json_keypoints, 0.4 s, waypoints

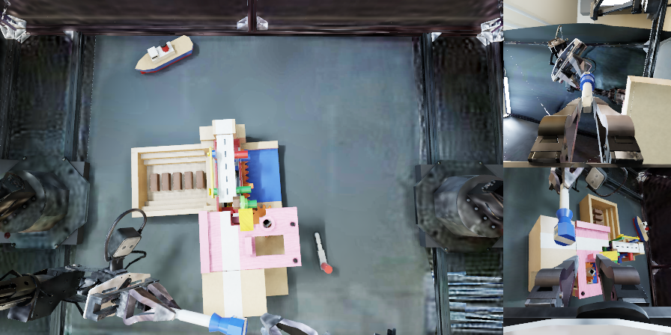R -175 -31 267, 47 56 -69, 83 -1 56, 21. L -177 128 193, -12 -95 30, -6 -29 -95, 11. Camera 0 1 699, 12 0 -99, 1 -100 0
{"right": {"points": [-231.2, -97.8, 349.3, -192.4, -30.7, 255.4, -158.1, -31.1, 278.4]}, "left": {"points": [-163.2, 241.2, 157.2, -178.2, 123.0, 178.5, -176.3, 132.1, 207.9]}}

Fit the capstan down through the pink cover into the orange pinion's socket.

{"right": {"points": [-249.9, -99.8, 335.3, -211.0, -24.7, 247.7, -179.4, -21.9, 273.9]}, "left": {"points": [-159.5, 243.1, 153.7, -173.0, 126.1, 178.8, -172.0, 131.8, 197.9]}}
